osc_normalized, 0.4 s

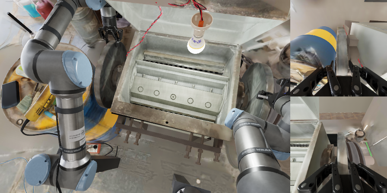R 552 -545 95, 58 0 -81, 0 -100 0, 34. L 701 274 56, -48 0 -88, 0 -100 0, 57. Camera 173 -168 891, 29 19 -94, 25 -96 -12

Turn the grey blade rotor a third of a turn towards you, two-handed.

[-0.005, -0.001, -0.003, 0.000, -0.005, 0.002, -0.85, -0.011, 0.001, 0.008, -0.001, -0.023, -0.007, 0.89]
